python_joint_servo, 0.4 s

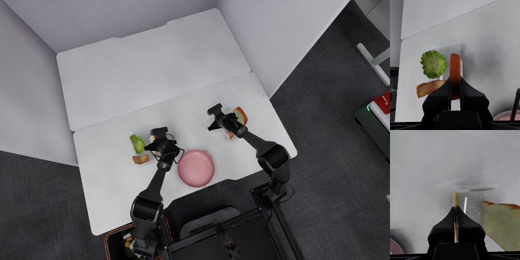R joints 16 115 -77 -17 36 16, 450 -224 77, 38 -5 -92, 16 -98 12, 3. L joints -33 121 -88 39 55 -48, 439 138 111, 46 31 -83, -4 -93 -37, 11. Camera 142 34 1103, 28 -11 -95, -35 -94 0
right.servo_j([0.282, 2.014, -1.339, -0.304, 0.633, 0.288])
right.gripper.move(0.003)
left.servo_j([-0.570, 2.109, -1.538, 0.675, 0.961, -0.844])
left.gripper.move(0.011)

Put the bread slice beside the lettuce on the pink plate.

right.servo_j([0.293, 1.948, -1.403, -0.265, 0.753, 0.247])
right.gripper.move(0.000)
left.servo_j([-0.579, 2.032, -1.589, 0.634, 1.025, -0.776])
left.gripper.move(0.004)
